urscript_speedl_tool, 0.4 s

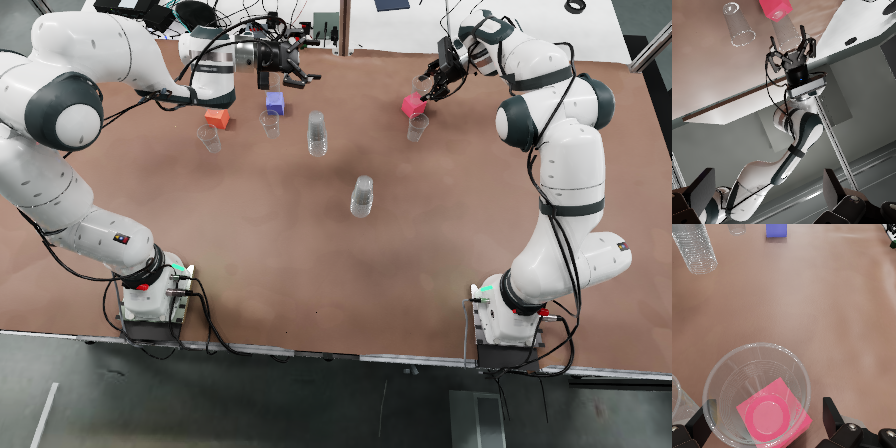R 313 1014 953, -67 74 3, 2 -2 100, 89. L -32 744 802, 98 18 12, -3 -41 91, 90. Camera 1124, 1 92 39, 100 -1 0

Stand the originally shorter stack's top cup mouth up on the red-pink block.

speedl(in_tool([0.001, 0.000, -0.062, 0.00, 0.00, 0.00]), a=5) # right
rq_move(1) # right
speedl(in_tool([0.000, -0.001, 0.000, 0.00, 0.00, 0.00]), a=5) # left
rq_move(1) # left
